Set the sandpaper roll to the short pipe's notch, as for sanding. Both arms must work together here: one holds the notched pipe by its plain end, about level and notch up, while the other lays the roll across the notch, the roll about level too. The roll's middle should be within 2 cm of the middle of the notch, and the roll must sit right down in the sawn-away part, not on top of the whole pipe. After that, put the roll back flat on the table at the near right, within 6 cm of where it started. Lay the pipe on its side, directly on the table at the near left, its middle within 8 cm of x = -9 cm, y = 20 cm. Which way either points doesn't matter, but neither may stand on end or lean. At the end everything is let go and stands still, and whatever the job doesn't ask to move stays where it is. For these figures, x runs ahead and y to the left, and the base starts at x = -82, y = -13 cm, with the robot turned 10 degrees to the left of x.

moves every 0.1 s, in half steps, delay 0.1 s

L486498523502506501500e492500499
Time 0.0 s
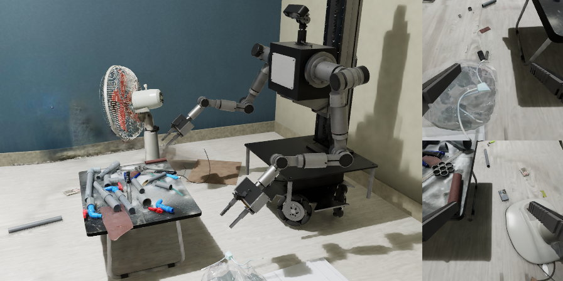C521 R434698769429566474465500594092e553660817 L513713591431567474467503594092e635662630 E500548

L451494585505522498500e469500498
R499498496 L419484658508542496500e442498496
L402468718510558497500e424494494
L415456746505568498500e415488495
L440446752501574498500e412484496
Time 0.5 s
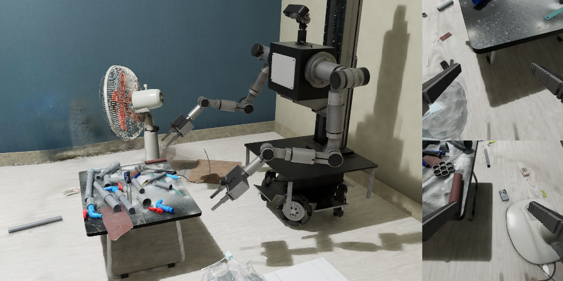C521 R434698768429566473465500594092e553660817 L497709629428570503502498600092e624661630 E500548

L473448720498568499500e422480498
L493458674496556501500e437482499
L502474601496534501500e462488499
L500488536497512501500e484494498
L498496506
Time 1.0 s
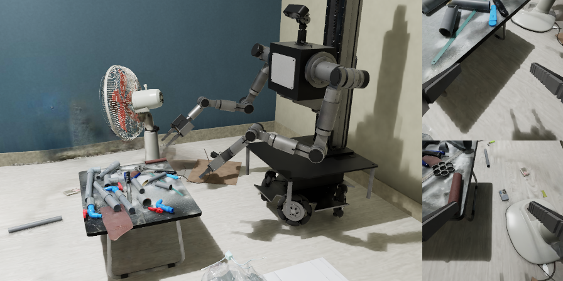C521 R434698769429566474465500594092e553660817 L492699674438571535549499587092e608658630 E500548

hold
hold
hold
R515500499e507502509
R555504494504498499500e530506530
R606508482508494496500e554508551
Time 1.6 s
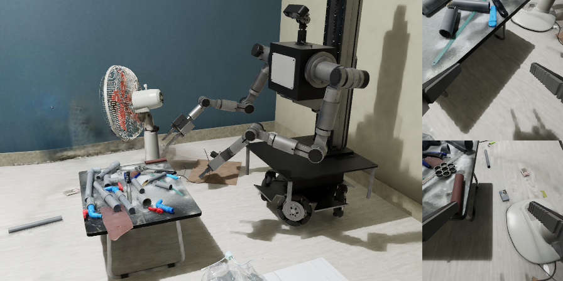C521 R437697768429565473465500594092e555660819 L492699674438571535549500587092e607657629 E500548

R646512471506490494500e568506565
R665512465503488492500e573500568
R657510469501490492500e565494561
R608506483500494494500e541494540
R542504494e516496516
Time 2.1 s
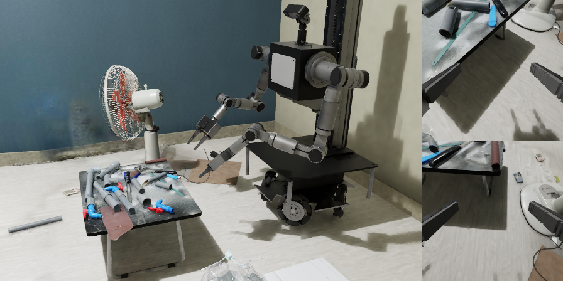C521 R474700759436570469458500591092e571660833 L492699674438571535549500587092e607657629 E500548

R506502500
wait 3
B505500500
B510500500
B515500500
B518500500
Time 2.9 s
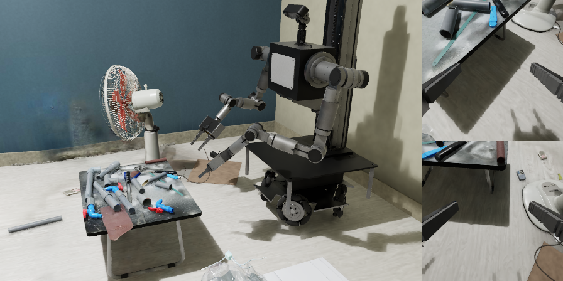C521 R476700759436571469457500590092e571660835 L491699674438571535549500587092e606657629 E500548

B519500500
B519500500
B519500500
B518500500
B518500500
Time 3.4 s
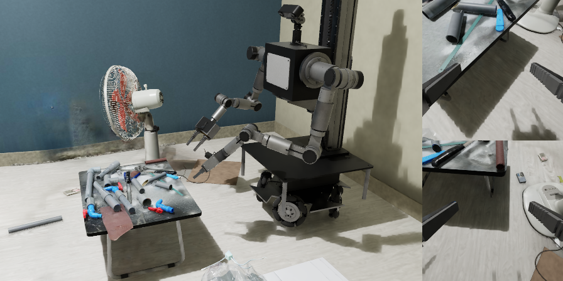C521 R470700757436571469457500590092e566660833 L485699672438571535549500587092e600657627 E500548

B518500500
B518500500
B519500500
B519500500
B519500500
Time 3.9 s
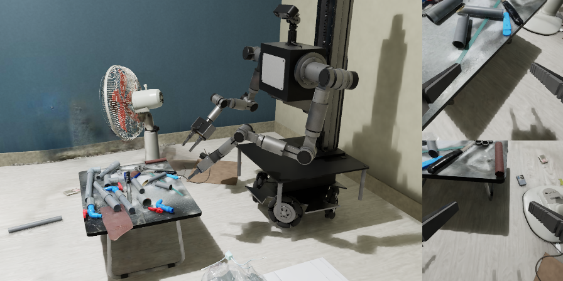C521 R464700755436571469457500590092e560660831 L479699670438571535549500587092e594657625 E500548

B519500500
B518500500
B518500500
B518500500
B519500500
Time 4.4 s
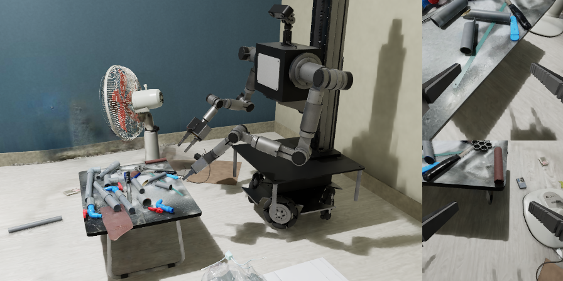C521 R459700753436571469457500590092e554660828 L473699668438571535549500587092e588657623 E500548

B519500500
B519500500
B519500500
B518500500
B518500500
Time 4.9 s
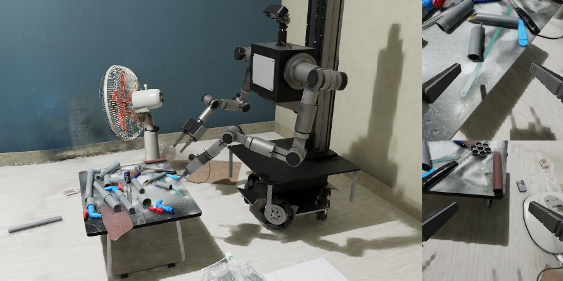C521 R452700751436571469457500590092e548660826 L467699666438571535549500587092e582657621 E500548

B518500500
B519500500
B519500500
B519500500
B519500500
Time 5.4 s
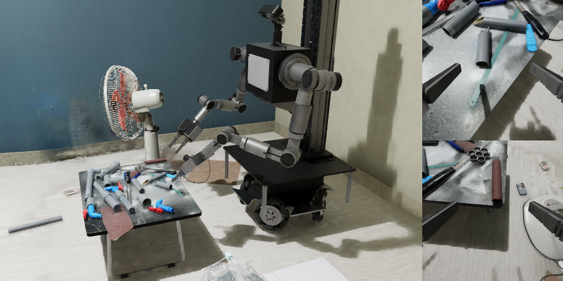C521 R447700748436571469457500590092e542660824 L461699663438571535549500587092e577657619 E500548

B518500500
B518500500
B518500500
B519500500
B519500500
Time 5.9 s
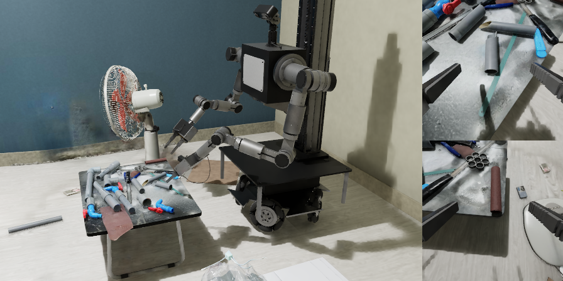C521 R441700746436571469457500590092e536660822 L455699661438571535549500587092e571657617 E500548

B514500500
B509500500
hold
hold
hold
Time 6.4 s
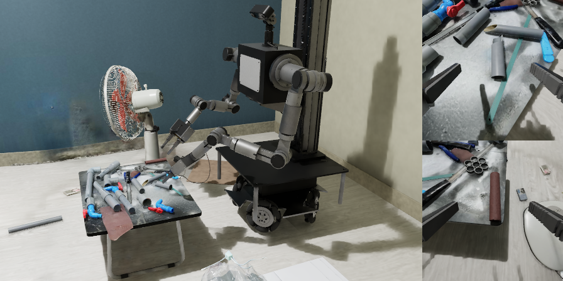C521 R437700745436571469457500590092e532660821 L452699660438571535549500587092e567657615 E500548

hold
R494508498500500500460 L494508506500500500460
R489518496500500500460 L487516512501500498460
R485520495500500500466 L484516516503498499466
R487518495502500501479 L485514514502498501479
R489520496502500501491 L487520512500498500492
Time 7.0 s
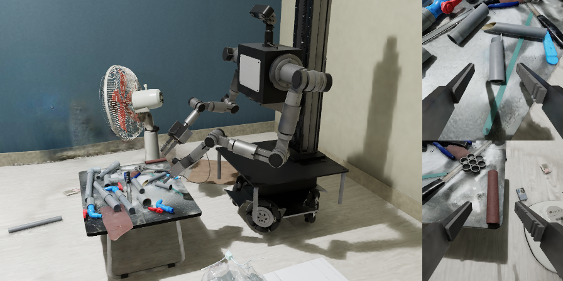C521 R434703745436571470457500590054e531660820 L449703662439571535548499588053e565657617 E500548

R492522497 L488522511
R492522497 L488522509
R494518498 L491516507
R496518499 L496518505
R499522497 L497524503
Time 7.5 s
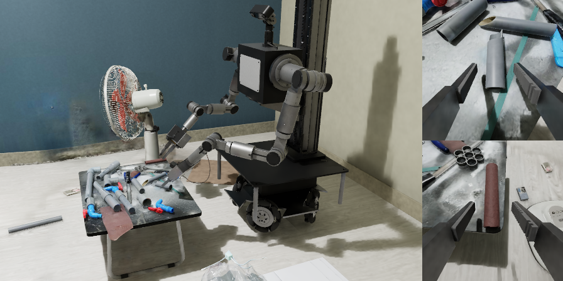C521 R432709745436571470457499590048e530660819 L447709665439571534547499588048e563656620 E500548

R501516498 L497520501
R500510500 L500512500
R500512500 L500512500
R500508500500500500460 L500508500500500500460
R500502500500500500460 L500502500500500500460
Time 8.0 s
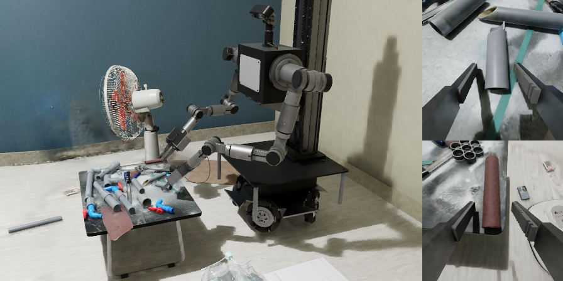C521 R432712744436571470457499590043e530661819 L446713665438571534547499588043e563656621 E500548

R501500498500500500463 L500500500500500500462
R500500500500500500476 L498500499499500502474
R500500500500500500484 L500498500499500502474
R500500500500500500484 L500500500500500500474
R500500500500500500484
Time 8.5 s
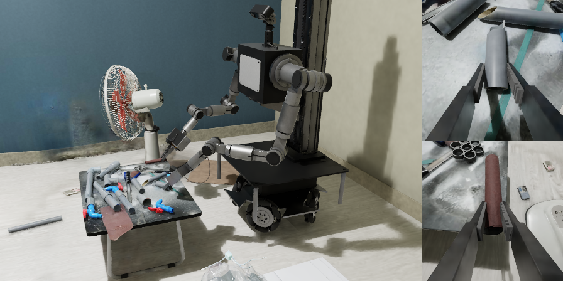C521 R432713744436571470457499590017e530661819 L446713665438571534547499588026e563657621 E500548

R500472500 L500484500
R500446500 L500470500
R502434477500488500490 L497460503491510507490
R503430455500476500490 L496454505480522514490
R503430437498472499490 L490450509477526517490
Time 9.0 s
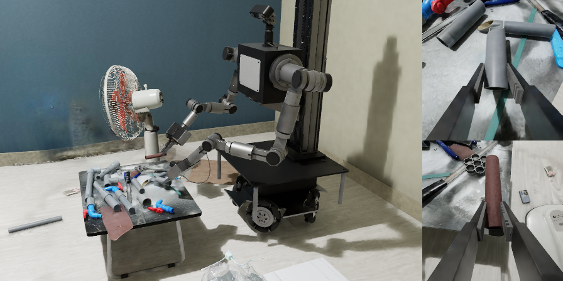C521 R433702741438571466452499588017e526660818 L446706666437570534552505585026e562656619 E500548

R503434425498472499490 L484448516479524518490
R502436422499474502490 L481448519479524516490
R504438423499472502490 L480448521477526517490
R503464456500484500490 L490470511488514511490
R500488487 L497492501
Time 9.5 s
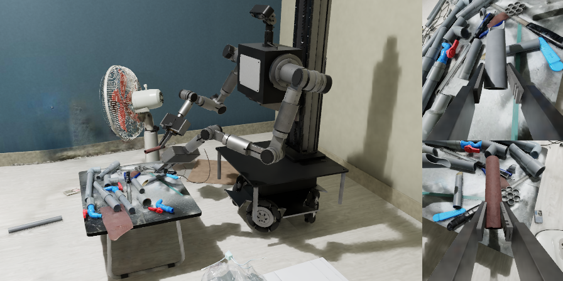C521 R433686723448571452432499573017e512659813 L442693670435567535567530568026e557653614 E500548

hold
hold
hold
R502500488 L500500500
R502500477
R502498471 L500500500
